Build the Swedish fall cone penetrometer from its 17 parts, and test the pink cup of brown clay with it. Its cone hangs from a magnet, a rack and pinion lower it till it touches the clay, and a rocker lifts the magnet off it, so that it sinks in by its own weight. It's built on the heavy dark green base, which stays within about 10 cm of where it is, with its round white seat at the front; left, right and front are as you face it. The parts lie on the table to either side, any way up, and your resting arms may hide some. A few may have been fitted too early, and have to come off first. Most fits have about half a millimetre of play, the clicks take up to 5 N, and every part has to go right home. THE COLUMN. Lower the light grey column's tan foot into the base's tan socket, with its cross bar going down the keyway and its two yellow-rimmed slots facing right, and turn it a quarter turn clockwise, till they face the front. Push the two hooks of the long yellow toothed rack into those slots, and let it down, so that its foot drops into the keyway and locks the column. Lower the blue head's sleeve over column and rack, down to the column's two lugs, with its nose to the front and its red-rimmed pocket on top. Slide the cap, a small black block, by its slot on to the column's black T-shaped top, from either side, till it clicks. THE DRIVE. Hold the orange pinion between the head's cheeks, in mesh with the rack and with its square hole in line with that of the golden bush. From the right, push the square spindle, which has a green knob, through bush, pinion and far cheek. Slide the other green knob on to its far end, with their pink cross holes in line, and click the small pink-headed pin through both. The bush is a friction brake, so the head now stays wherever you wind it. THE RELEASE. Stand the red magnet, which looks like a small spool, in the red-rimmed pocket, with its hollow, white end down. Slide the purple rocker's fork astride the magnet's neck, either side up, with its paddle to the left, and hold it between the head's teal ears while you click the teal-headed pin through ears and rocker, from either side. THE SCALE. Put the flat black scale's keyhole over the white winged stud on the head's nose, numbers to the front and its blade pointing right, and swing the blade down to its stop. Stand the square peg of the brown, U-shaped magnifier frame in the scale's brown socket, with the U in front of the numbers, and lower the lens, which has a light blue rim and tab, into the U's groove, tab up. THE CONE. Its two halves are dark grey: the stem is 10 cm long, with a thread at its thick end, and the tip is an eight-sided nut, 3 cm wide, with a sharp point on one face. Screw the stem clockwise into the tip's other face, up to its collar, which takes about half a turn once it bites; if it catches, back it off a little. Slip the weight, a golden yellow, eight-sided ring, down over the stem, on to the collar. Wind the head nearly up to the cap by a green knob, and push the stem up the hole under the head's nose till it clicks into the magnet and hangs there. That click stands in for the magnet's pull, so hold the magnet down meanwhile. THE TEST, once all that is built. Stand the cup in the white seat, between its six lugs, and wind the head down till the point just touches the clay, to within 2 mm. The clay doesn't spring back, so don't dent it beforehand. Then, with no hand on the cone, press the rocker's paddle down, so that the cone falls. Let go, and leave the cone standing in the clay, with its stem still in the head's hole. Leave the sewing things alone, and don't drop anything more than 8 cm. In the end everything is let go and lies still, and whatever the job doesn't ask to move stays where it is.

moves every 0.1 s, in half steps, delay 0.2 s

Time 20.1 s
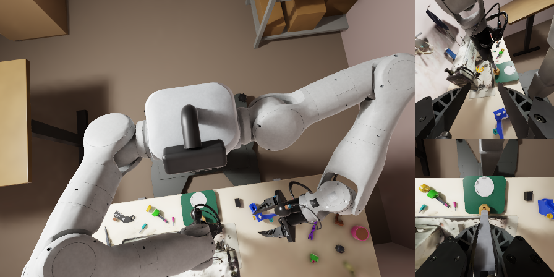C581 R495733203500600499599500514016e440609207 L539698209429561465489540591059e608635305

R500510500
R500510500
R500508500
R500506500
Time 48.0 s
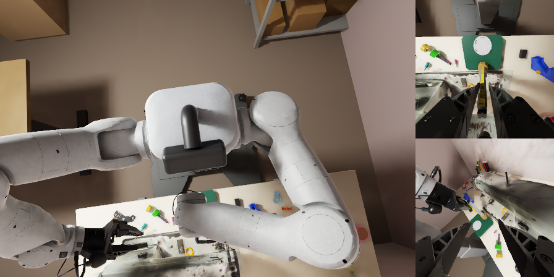C581 R450698197579560487455541420060e407591246 L494724207504597476599499512023e556616219

L497580544482498496514e430558463
L500600549484498499500
L525586544490496498500
L549564537498494498500
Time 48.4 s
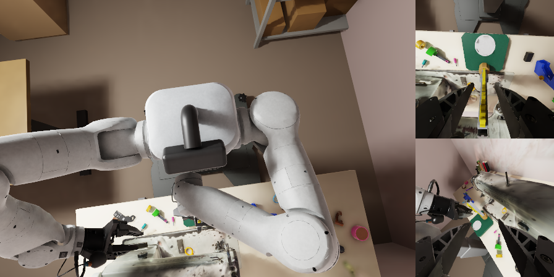C581 R450698197579560487455541420060e407591246 L492732211505592461598502517047e548621215

L580534517504490499500
L603516507510488500500
L615506500512486501500
L615502496510484500500e627486537
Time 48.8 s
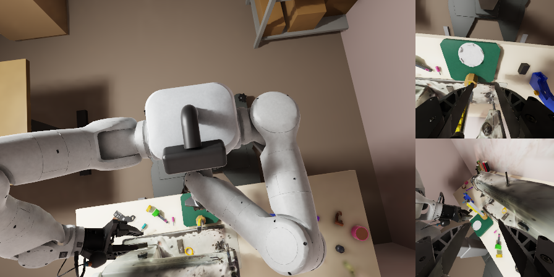C581 R450698197579560487455541420060e407591246 L501743216507591459598502521047e545629212

L615502496510482500500e625484549
L615502500510482500500
L611502495508484502500
L608502494508484502500
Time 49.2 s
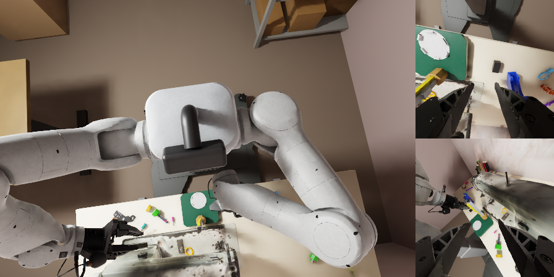C581 R450698197579560487455541420060e407591246 L526744216511594468595499531047e571625220

L590510492506486499500
L568516488504488499500e551504541
L539518490502494500500e532516521
L517518495
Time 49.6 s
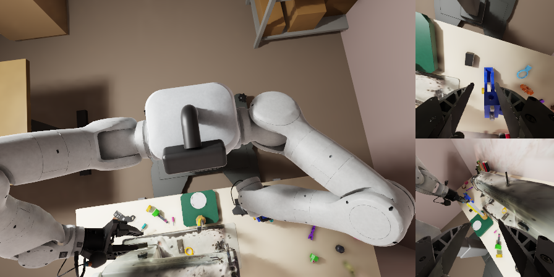C581 R450698197579560487455541420060e407591246 L545746215514596475592497539047e585621231

L502512500
L500504500
hold
hold
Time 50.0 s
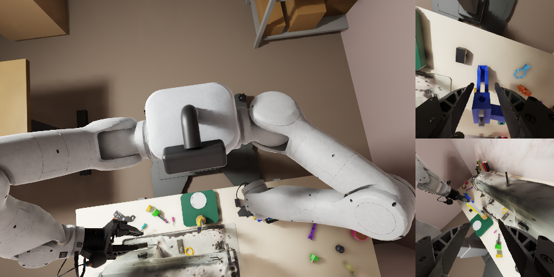C581 R450698197579560487455541420060e407591246 L549749214514596476591497541047e589623233

hold
L500504498
L501510496
L503522495
L504530493
L506534493
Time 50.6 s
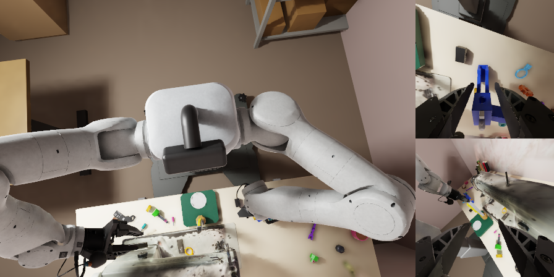C581 R450698197579560487455541420060e407591246 L549750213514596475591498541047e588624232

L505534495
L503528496
L502522498
L500512500
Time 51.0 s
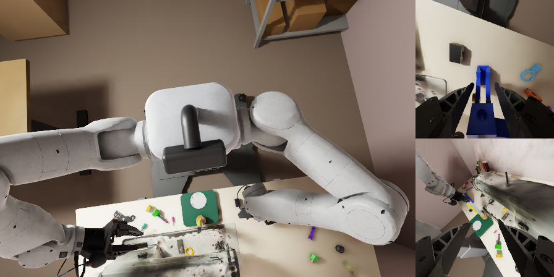C581 R450698197579560487455541420060e407591246 L550756211514596475591498541047e587628230

L500508500
hold
hold
L498500500502500500460
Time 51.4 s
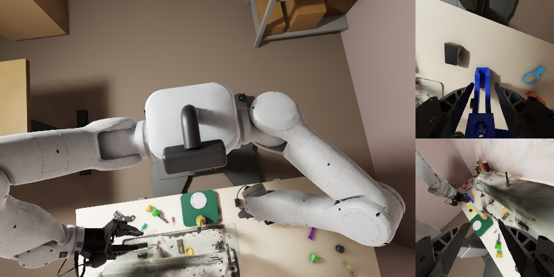C581 R450698197579560487455541420060e407591246 L551759211514596476591497541047e587630228

L498500500502500500460
L498498500500500500466
L500498500500500500475
L500500502500500500475
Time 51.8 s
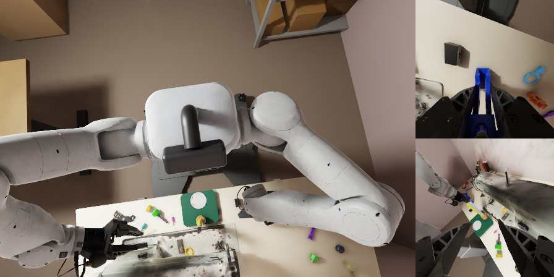C581 R450698197579560487455541420060e407591246 L551759211514596476591497541026e587631228

L500500502500500500475
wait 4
R513492505500490500490 L500494500
R529486508500482500490 L500488500
R556474514502462498494 L496468499500502502490
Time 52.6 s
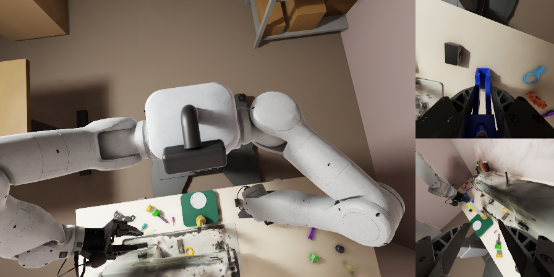C581 R450698197579560488456541420059e407591246 L550759211514596476591497541026e587630229

R577464522503448496500 L494452501501504504490
R590456521502440492500 L476436499501520513490
R594454522502436490500 L460426496502532521490
R592460521502442488500 L442420494498544530490
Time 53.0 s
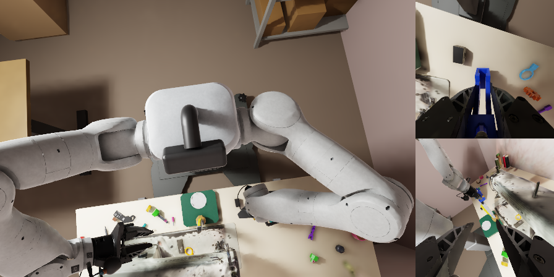C581 R463692201581558512482543412051e410591241 L548752212510597477593499536026e589625233

R589468525503448486500 L430418491495552536490e546462593
R574490526502466490500e511524455 L427418495490556537490e548480594
R562508525501480494500e505520468 L426416493485554540490
R540512523501492496500 L425418497484552539490
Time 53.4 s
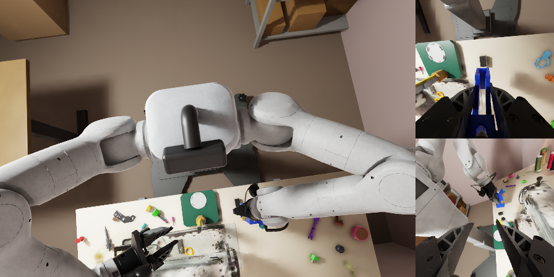C581 R480685206575551543519545413051e414594231 L535737213480596480598521501026e596615248

R525512519 L425418497479550541490
R510508512 L427420497475548540490
R503502507 L427422497473546541490
L427422497469546542490e526546520
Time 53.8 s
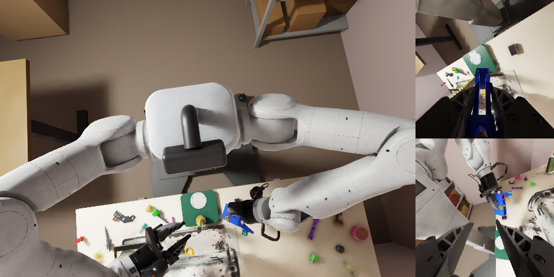C581 R488686209573549547525544414051e415596227 L519721215446583484580545460026e603616261

L427422499466544544490e522546505
L429426499466536544490
L432432502467532540490
L450452504475524530490
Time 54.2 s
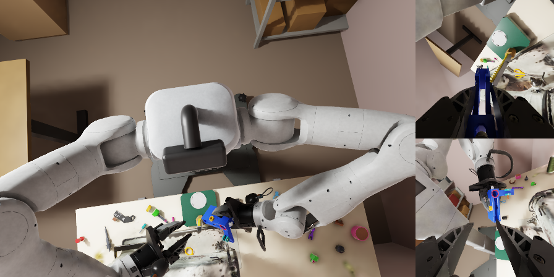C581 R488687210573549547525545414051e415596227 L505706215422562490549551429026e607622264

Re488506499 L469472504484516519490
Re488506499 L485488501494506509490
L496498499
hold
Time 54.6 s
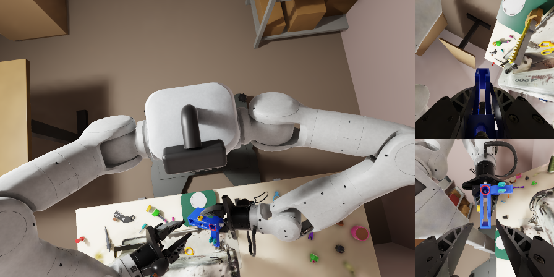C581 R488687210573550547525545414051e415597227 L494695216409540495524544413026e606626260

hold
R505504503
R509508506
R516514513
R521518517500502500500
